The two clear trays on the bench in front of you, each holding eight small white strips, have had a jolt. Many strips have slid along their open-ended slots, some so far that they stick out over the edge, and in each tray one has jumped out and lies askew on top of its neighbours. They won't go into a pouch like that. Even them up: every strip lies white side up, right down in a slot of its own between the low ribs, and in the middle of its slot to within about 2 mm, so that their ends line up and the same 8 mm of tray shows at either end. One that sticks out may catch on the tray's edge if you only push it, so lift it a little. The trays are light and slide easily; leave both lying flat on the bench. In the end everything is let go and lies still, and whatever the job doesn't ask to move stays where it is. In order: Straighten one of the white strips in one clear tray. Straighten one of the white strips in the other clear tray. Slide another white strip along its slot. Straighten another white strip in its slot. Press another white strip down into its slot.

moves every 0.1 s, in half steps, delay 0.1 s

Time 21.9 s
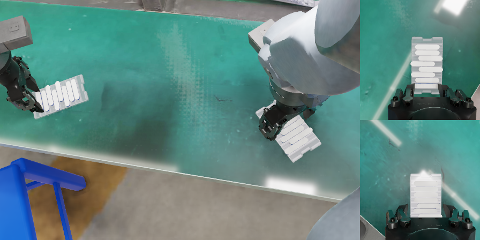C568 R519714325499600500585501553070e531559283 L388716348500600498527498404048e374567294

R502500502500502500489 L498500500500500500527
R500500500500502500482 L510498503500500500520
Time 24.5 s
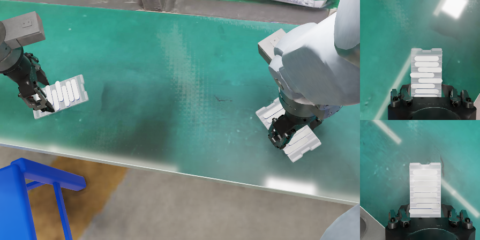C568 R522714320499600499585501553061e534558281 L394717349501600498527498404062e377568295

R500498500500500500486 L500498500500500500486
R500500498500500500492 L500496502500500500492
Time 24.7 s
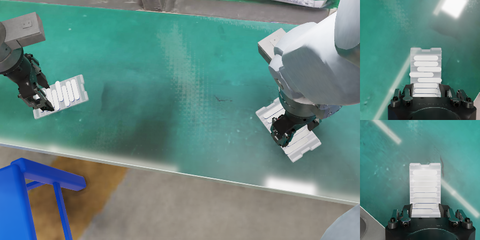C568 R522713321499600500585501553051e534557281 L394717349501600498527498404052e377568295

R500500498500500500526 L500496502500500500524
R500498500500500500528 L500498502500500500527
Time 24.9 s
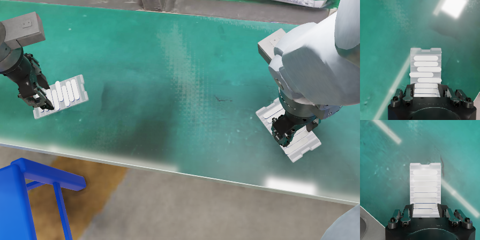C568 R522714320499600499585501553053e534557281 L394716349501600498527498404054e377568295

R504500496500500500521 L504500502500500500520
R505500491500500500507 L508500503500500500506
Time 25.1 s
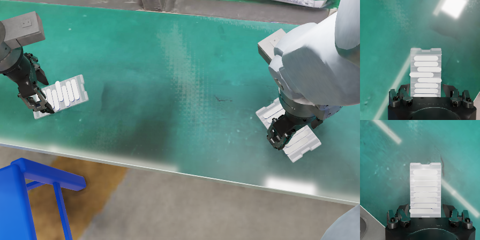C568 R522713320499600500585501553071e534557281 L394716349501600498527498404071e377567295

R507502487 L513502505
R507502489 L515502505
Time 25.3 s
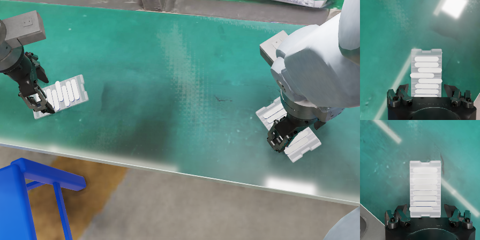C568 R522714319499600499585501553074e534557281 L395716350501600498527498404074e377568295

R505502491 L512504501
R502500496 L508504499
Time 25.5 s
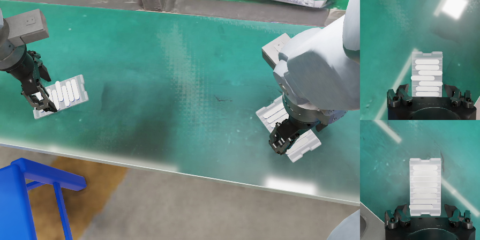C568 R523714318499600499585501553075e535557280 L396716350501600498527498404074e378568296

L504502498
hold
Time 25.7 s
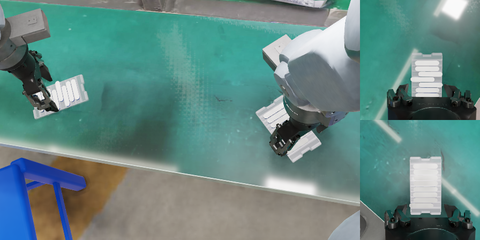C568 R523714318499600499585501553075e535557280 L396716350501600498527498404074e378568296

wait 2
R500500500500500500485 L502502500500500500487
R502500500500500500485 L502502500500500500487
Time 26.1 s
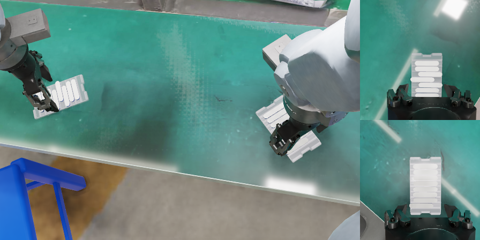C568 R523714318499600499585501553073e535557280 L396716350501600498527498404072e378568296

R502498502500500500478 L500500500500500500480
R500498500500500500486 L500498500500500500487
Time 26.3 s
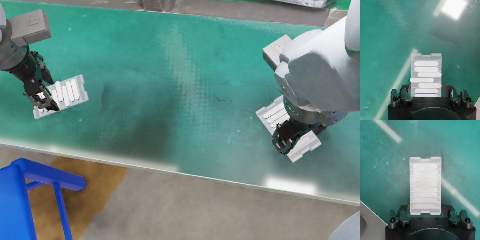C568 R523714318499600499585501553061e535557280 L397716350501600498527498404062e378568296

R498498500500500500486 L500498500500500500486
R500500500500500500492 L500498500500500500492
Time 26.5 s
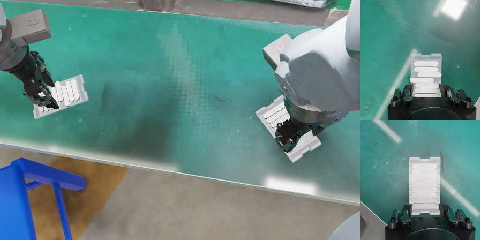C568 R523713318499600500585501553051e535557280 L397716350501600498527498404052e378568296

R500500500500500500510 L500498500500500500526
R500500500500500500513 L500498500500500500529
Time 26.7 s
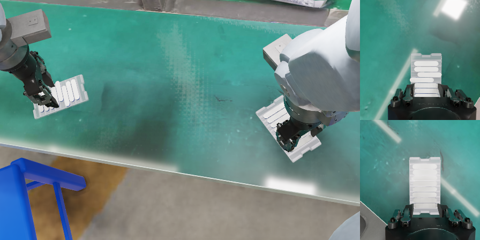C568 R523713318499600500585501553048e535557280 L397716350501600498527498404051e378568296

R500482500500500500524 L511500505500500500522
R498464500500500500518 L521502508500500500506
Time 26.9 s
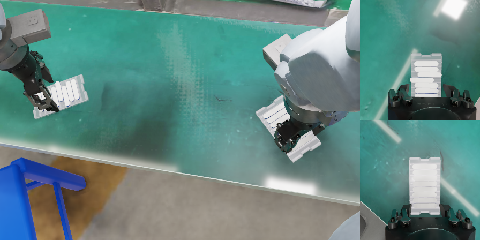C568 R524712318499600500585501553062e535555279 L397716350501600498527498404075e379568296

R495446507500500500526 L519502506
R495444507500500500518 L506504499
